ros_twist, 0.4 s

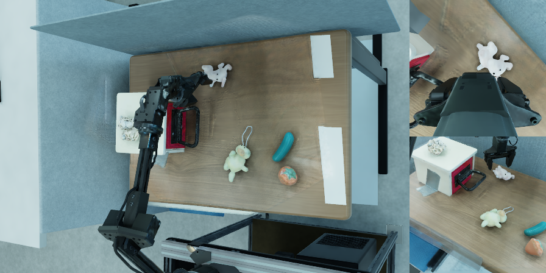R 457 27 73, 15 0 -99, 71 -69 11, 52. Camera 380 -479 913, -3 50 -87, 5 -86 -50

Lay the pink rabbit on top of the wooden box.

twist: {linear: {x: 0.046, y: 0.020, z: -0.007}, angular: {x: -0.03, y: -0.03, z: 0.33}}
gripper: {position: 0.052}
